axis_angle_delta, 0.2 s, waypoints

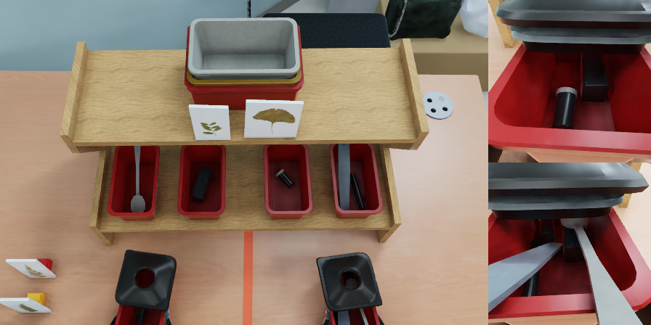R 175 -211 33, 99 8 -14, 9 -100 0, 76. L 178 198 33, 99 -9 -14, -9 -100 -1, 75. Camera 25 -3 1019, 45 0 -90, 0 -100 0

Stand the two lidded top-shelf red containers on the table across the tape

right position: -0.2 0.0 -0.1; rotation: -0.05 0.94 -0.35 0.5; gripper: 5.4
left gripper: 5.4
